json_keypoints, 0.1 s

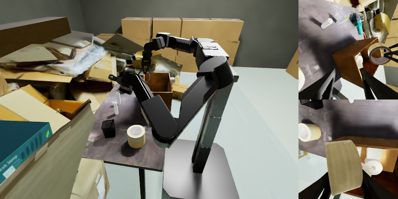R 387 -132 342, 11 26 -96, 14 -96 -24, 48. L 442 123 356, 22 -73 -64, -25 -68 69, 46. Camera 216 869 793, 11 -82 -56, -99 -14 0
{"right": {"points": [374.0, -162.8, 457.1, 382.0, -99.4, 350.1, 391.2, -164.4, 333.6]}, "left": {"points": [416.1, 211.3, 433.0, 434.1, 101.0, 378.5, 450.6, 145.7, 333.1]}}

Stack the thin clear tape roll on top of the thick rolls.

{"right": {"points": [386.9, -135.3, 457.6, 397.8, -87.9, 347.2, 401.7, -111.1, 340.3]}, "left": {"points": [416.9, 203.4, 425.8, 433.3, 92.2, 372.4, 449.4, 136.5, 326.0]}}
